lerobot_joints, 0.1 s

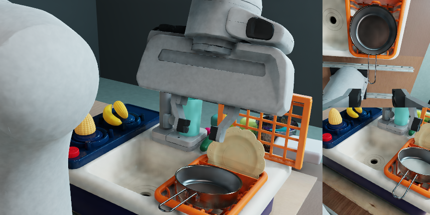R joints -13 -39 -12 -169 -18 107 29, 189 -117 234, -40 -3 -92, 8 -100 0, 36. Camera -198 -340 438, 75 55 -37, 59 -81 0
{"j1.pos": -12.9, "j2.pos": -39.2, "j3.pos": -11.5, "j4.pos": -168.7, "j5.pos": -17.7, "j6.pos": 107.1, "j7.pos": 28.6, "grip.pos": 46}

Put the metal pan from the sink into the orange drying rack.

{"j1.pos": -12.8, "j2.pos": -40.1, "j3.pos": -11.1, "j4.pos": -169.1, "j5.pos": -17.7, "j6.pos": 106.6, "j7.pos": 28.7, "grip.pos": 46}
